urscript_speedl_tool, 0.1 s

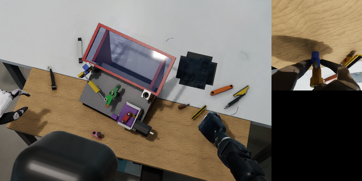R 272 1295 440, 31 86 40, -79 0 61, 13, tips 1 93 167, 1 130 179, -12 97 120, -32 101 120, -51 103 119. L -343 1099 460, 65 68 34, 19 -58 79, 34, tips -13 107 156, -14 163 161, 5 116 106, 20 117 104, 41 119 105. Camera 1315, 0 91 41, 100 0 0

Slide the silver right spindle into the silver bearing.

speedl(in_tool([0.068, 0.025, -0.079, -0.09, -0.10, -0.10]), a=5) # right
rq_move(255) # right
set_thumb([0.000, 0.000, 0.000]) # right
set_index([0.000, 0.000, 0.000]) # right
set_middle([0.000, 0.000, 0.000]) # right
set_ring([0.000, 0.000, 0.000]) # right
set_little([0.000, 0.000, 0.000]) # right
speedl(in_tool([0.000, 0.000, 0.000, 0.00, 0.00, 0.00]), a=5) # left
rq_move(142) # left
set_thumb([0.000, 0.000, 0.000]) # left
set_index([0.000, 0.000, 0.000]) # left
set_middle([0.000, 0.000, 0.000]) # left
set_ring([0.000, 0.000, 0.000]) # left
set_little([0.000, 0.000, 0.000]) # left
